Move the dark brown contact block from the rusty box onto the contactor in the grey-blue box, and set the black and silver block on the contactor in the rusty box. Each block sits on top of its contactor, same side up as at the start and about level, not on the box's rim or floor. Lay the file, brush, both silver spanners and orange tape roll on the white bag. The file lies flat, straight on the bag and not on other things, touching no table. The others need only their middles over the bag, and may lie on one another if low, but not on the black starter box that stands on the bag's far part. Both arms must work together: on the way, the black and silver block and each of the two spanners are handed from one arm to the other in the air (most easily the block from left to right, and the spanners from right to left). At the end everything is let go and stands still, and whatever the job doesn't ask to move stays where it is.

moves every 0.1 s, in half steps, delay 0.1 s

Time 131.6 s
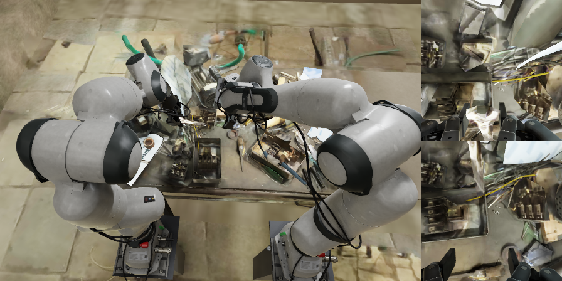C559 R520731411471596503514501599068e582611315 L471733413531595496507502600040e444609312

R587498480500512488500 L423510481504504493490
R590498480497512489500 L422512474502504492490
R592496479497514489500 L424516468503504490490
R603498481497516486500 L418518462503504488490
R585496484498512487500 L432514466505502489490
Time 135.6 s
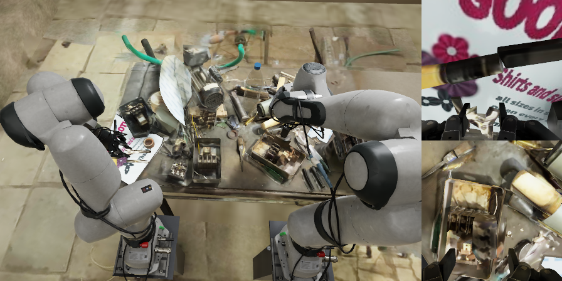C559 R584738403499600500550501587068e593609302 L407775397557582493505504600040e413624347

L503502511509498501490
L503502511509498501490
L503502511509498501490
L503502511509498501490
L505502508507500500490
L504502500
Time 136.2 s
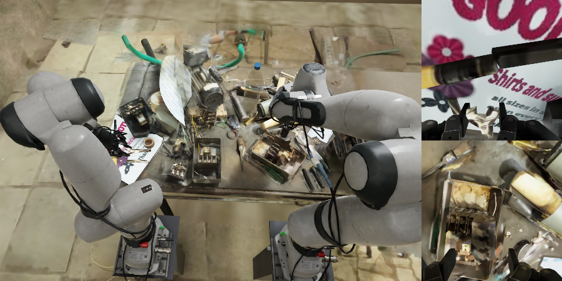C559 R584738403499600500550500587068e593609302 L407775399557582496505502600040e413624347

L505502496
L503502495
L503502495
L503502495
L503502495
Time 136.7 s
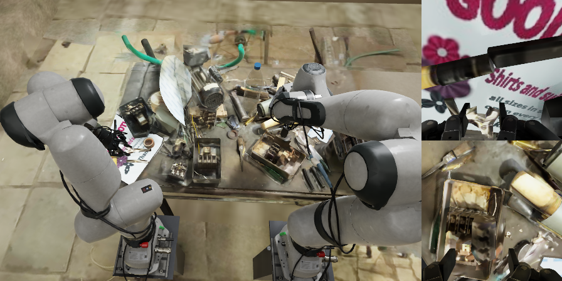C559 R584738403499600501550500587068e593609302 L407775399557582497505501600040e413624347

L502500497
hold
hold
hold
hold
R500524500 L502498501500500500540
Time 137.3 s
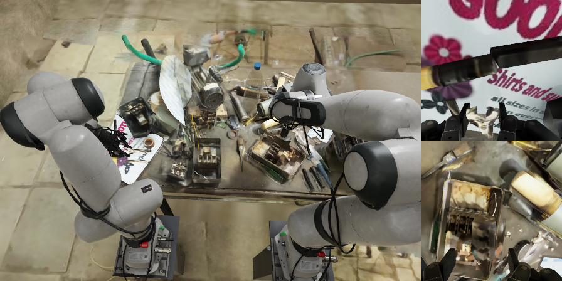C559 R584738403499600501550500587068e593609303 L407776399557582497505501600040e413624347

R500546500 L502498501500500500540
R500570500 L497470501500500500540
R500586500 L496440500500500500540
R499578502 L505412496502506501532
R498566503 L516392489499510502522
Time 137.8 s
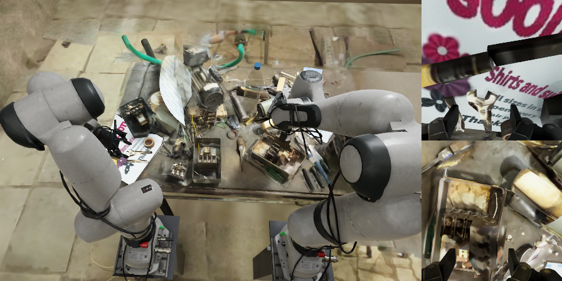C559 R584746403500600502549499587068e592609307 L407773400557582498505499600072e414623345

R497544505 L516408482496510502512
R496530507 L526430473496522507500
R494520506 L533452469497534510500
R494514506 L546468467497544510500
R495508504 L554476469498550511500
